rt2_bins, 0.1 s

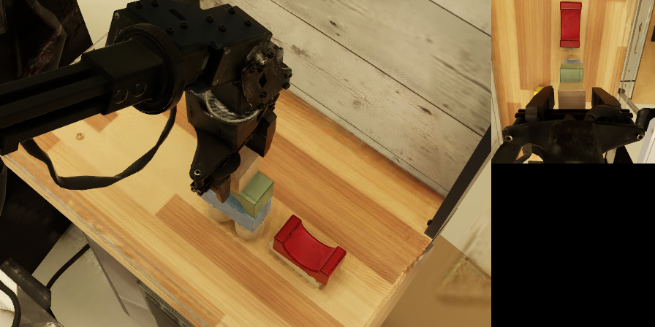R 264 -15 113, -2 0 -100, -100 -7 2, 45. Camera 66 -189 615, 36 30 -89, 64 -77 0

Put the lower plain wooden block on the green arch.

0 128 128 137 128 127 127 0
